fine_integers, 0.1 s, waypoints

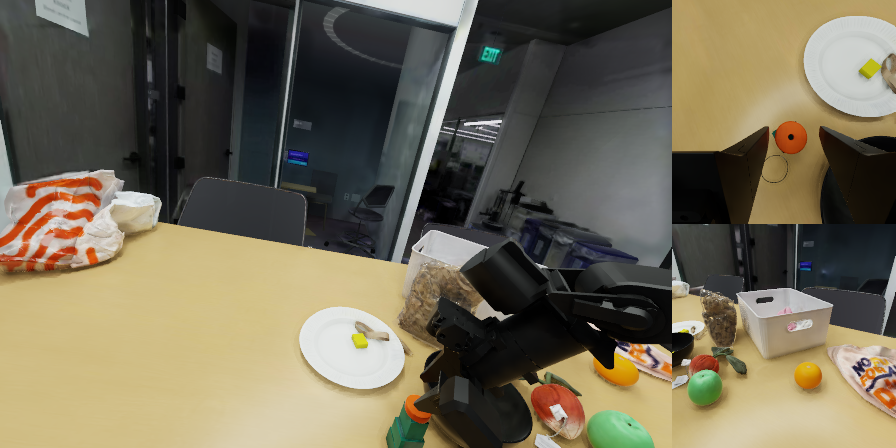R 263 349 126, 27 44 -86, 84 -54 -1, 47. Camera 7 562 431, 93 -16 -32, -11 -98 19
26317,34872,12595,-24509,-13431,-6775,4684

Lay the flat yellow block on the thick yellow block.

33477,35591,12768,-26958,-9900,-7051,4810
